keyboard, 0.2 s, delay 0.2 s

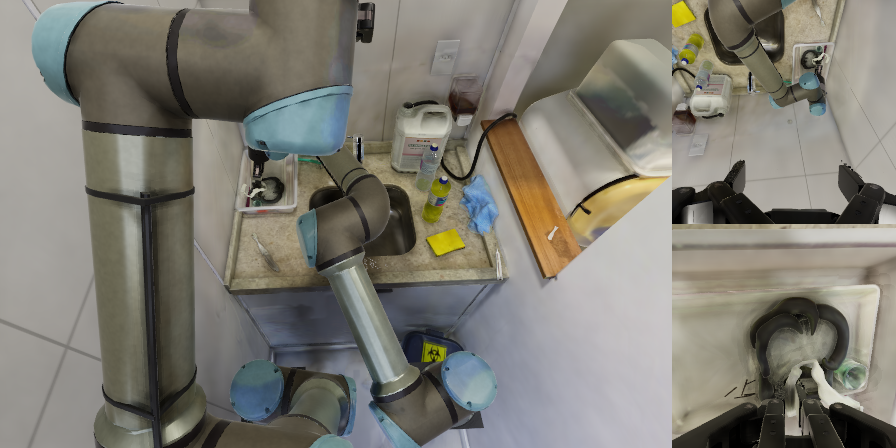R -298 983 841, -21 97 -7, 1 -7 -100, 12. L -37 273 489, -8 71 70, -100 -10 -2, 88. Camera 1062, -1 84 55, 100 2 0

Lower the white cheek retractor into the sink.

R> d1 r1 x12
